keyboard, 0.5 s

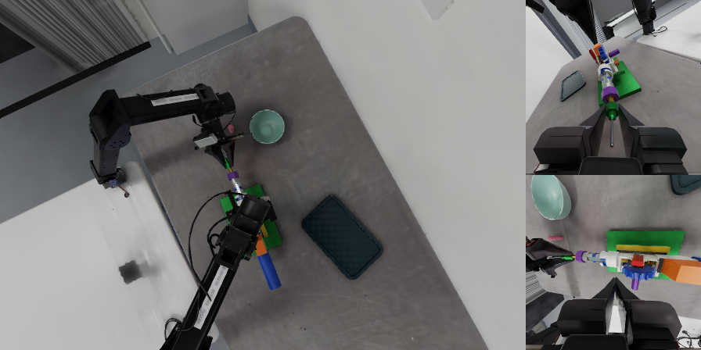R -66 759 -28, -9 97 24, 35 26 -90, 0. L -112 835 128, 33 40 -85, -90 39 -17, 19. Camera 936, 0 99 11, 100 0 0

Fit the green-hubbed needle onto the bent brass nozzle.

L> d1 f1 s3 i11 e13 l29 x19
